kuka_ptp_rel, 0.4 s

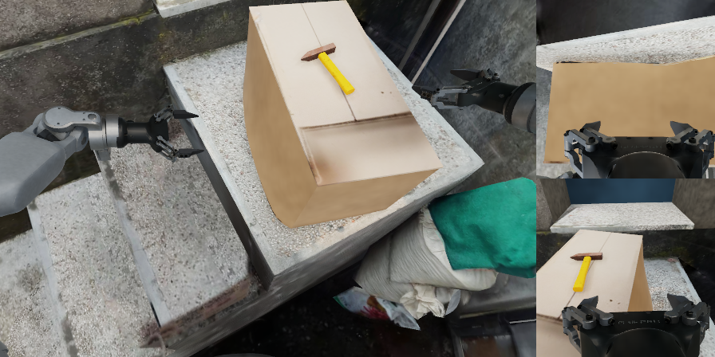R joints -91 -26 64 82 99 -38 -26, 634 -392 608, 78 37 -51, 43 -90 1, 101. L joints 145 50 -73 -59 72 21 -64, 646 87 397, 16 -96 -24, 99 17 1, 102. Camera 145 -2 1103, 47 -9 -88, -5 -100 7

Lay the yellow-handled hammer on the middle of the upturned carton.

END
